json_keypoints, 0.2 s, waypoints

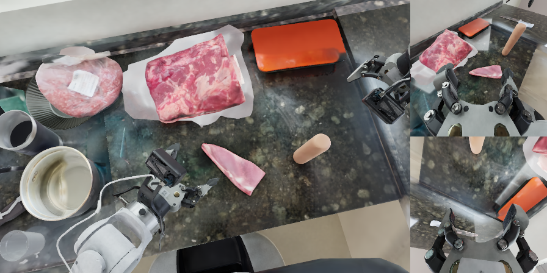R 409 -424 199, -6 23 -97, 84 53 7, 114. L 335 -6 193, 57 -76 -32, -79 -61 5, 97. Camera 212 1 845, 26 -6 -96, -21 -98 0
{"right": {"points": [416.1, -451.7, 315.1, 352.3, -460.0, 193.8, 464.8, -388.6, 203.3]}, "left": {"points": [266.3, 85.2, 230.5, 288.6, -41.7, 195.5, 381.0, 30.2, 189.8]}}

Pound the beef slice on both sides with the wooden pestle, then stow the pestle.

{"right": {"points": [419.2, -447.3, 313.1, 358.8, -468.9, 193.2, 454.6, -384.1, 198.0]}, "left": {"points": [260.5, 60.9, 221.6, 277.5, -67.1, 189.2, 372.0, -1.3, 183.9]}}
